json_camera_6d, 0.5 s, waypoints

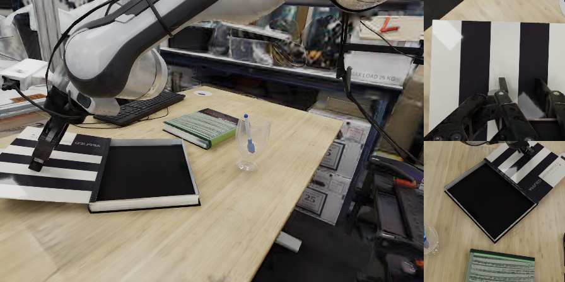R -352 39 542, -57 79 24, -24 -44 86, 36. Camera 359, 10 -90 -42
{"arm": {"position": [-0.352, 0.039, 0.542], "rotation": [-0.787, -0.431, -0.441, -0.244, -0.440, 0.864], "gripper": 0.036}}

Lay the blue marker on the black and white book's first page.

{"arm": {"position": [-0.281, -0.033, 0.531], "rotation": [-0.772, -0.409, -0.488, -0.308, -0.431, 0.848], "gripper": 0.036}}
